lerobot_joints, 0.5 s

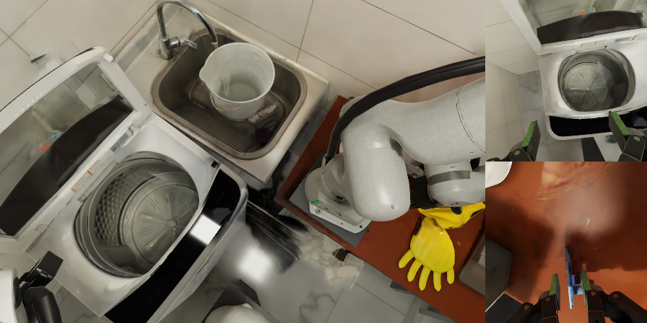R joints -140 28 -7 -159 -5 165 -81, -207 -362 32, 27 28 -92, -80 -46 -38, 30. L joints 5 -64 6 -161 2 127 11, 349 310 521, 49 2 -87, -1 -100 -3, 88. Camera 98 56 1052, 17 -23 -96, -80 -60 0
{"right_j1.pos": -139.9, "right_j2.pos": 28.0, "right_j3.pos": -6.9, "right_j4.pos": -159.2, "right_j5.pos": -4.9, "right_j6.pos": 164.6, "right_j7.pos": -81.3, "right_grip.pos": 35, "left_j1.pos": 5.4, "left_j2.pos": -63.7, "left_j3.pos": 5.8, "left_j4.pos": -160.8, "left_j5.pos": 1.8, "left_j6.pos": 127.0, "left_j7.pos": 11.2, "left_grip.pos": 100}

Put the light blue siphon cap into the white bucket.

{"right_j1.pos": -140.3, "right_j2.pos": 30.6, "right_j3.pos": -6.7, "right_j4.pos": -158.7, "right_j5.pos": -5.0, "right_j6.pos": 166.8, "right_j7.pos": -81.6, "right_grip.pos": 34, "left_j1.pos": 5.4, "left_j2.pos": -63.7, "left_j3.pos": 5.8, "left_j4.pos": -160.8, "left_j5.pos": 1.8, "left_j6.pos": 127.0, "left_j7.pos": 11.2, "left_grip.pos": 100}
